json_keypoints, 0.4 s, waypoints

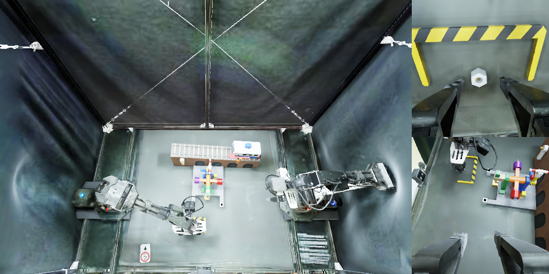R -26 -244 291, -6 61 -79, 99 12 1, 33. L -148 78 24, -1 -1 -100, 3 -100 1, 44. Camera -228 7 1228, 44 0 -90, 0 -100 0
{"right": {"points": [-18.7, -317.4, 386.0, -52.6, -247.0, 291.2, 0.2, -240.7, 291.8]}, "left": {"points": [-146.5, 78.8, 143.7, -147.2, 45.5, 24.0, -148.9, 109.8, 23.4]}}

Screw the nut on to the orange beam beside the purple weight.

{"right": {"points": [-19.5, -306.9, 380.7, -53.8, -239.6, 283.6, 0.0, -233.6, 283.8]}, "left": {"points": [-142.8, 84.6, 131.9, -142.9, 52.3, 11.8, -145.0, 117.4, 12.0]}}
